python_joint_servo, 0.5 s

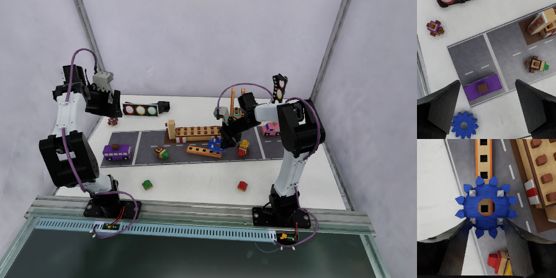R joints 20 92 57 -24 -42 -46, 297 -93 86, 12 76 -64, 98 -18 -3, 48. L joints 21 62 66 -47 27 25, 288 349 238, 76 -20 -62, -26 -97 -1, 80. Camera -459 -83 819, 72 5 -69, 6 -100 -1
right.servo_j([0.358, 1.598, 0.986, -0.416, -0.730, -0.804])
right.gripper.move(0.048)
left.servo_j([0.370, 1.089, 1.144, -0.825, 0.475, 0.428])
left.gripper.move(0.080)

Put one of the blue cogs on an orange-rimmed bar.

right.servo_j([0.364, 1.605, 0.924, -0.344, -0.724, -0.827])
right.gripper.move(0.003)
